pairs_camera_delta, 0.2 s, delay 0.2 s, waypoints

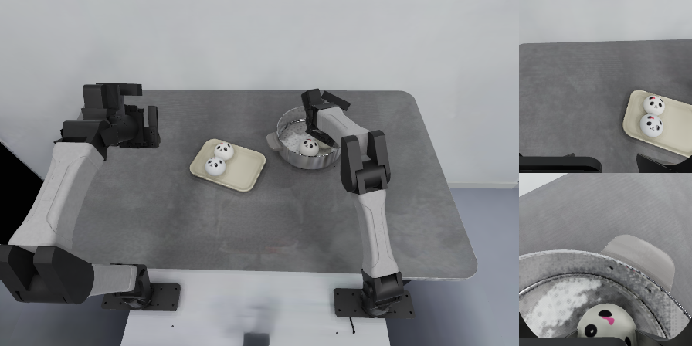R 234 -121 1098, 46 0 89, 76 52 -39, 58. L -306 -86 802, 5 -25 97, 100 4 -4, 74. Camera 866, -2 -57 -82

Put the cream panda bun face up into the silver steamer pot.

R: position x=+2 y=-1 z=+0 rotation rx=-0.1 ry=+0.1 rz=+0.2 grip=-5 | L: position x=+0 y=+0 z=+0 rotation rx=-0.1 ry=+0.0 rz=+0.0
